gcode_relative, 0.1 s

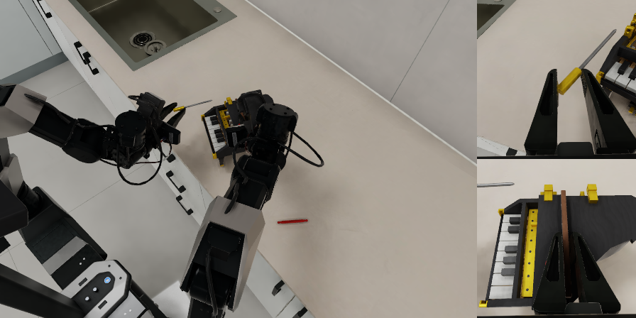R 478 -82 139, 52 76 -39, 83 -56 0, 5. L 403 67 127, 97 15 -18, 13 -99 -11, 23. Camera 96 -385 750, 40 33 -85, 63 -77 -1

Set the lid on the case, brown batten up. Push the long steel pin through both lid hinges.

T1 G91 G1 X-0.3 Y0.5 Z-0.6 A0.0 B0.0 C0.0 S0.0
T2 G91 G1 X0.0 Y0.0 Z0.0 A0.0 B0.0 C0.0 S0.0
